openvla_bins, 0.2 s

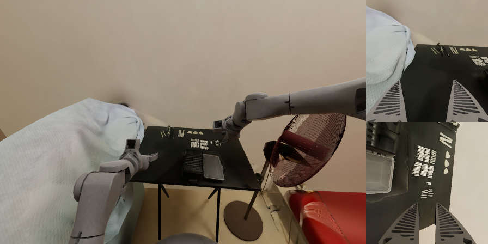R 235 90 847, 0 39 92, 0 -92 39, 39. L -192 166 740, 0 4 100, 100 0 0, 119. Base. Camera 598, 0 -86 -50

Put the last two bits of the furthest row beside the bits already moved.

done
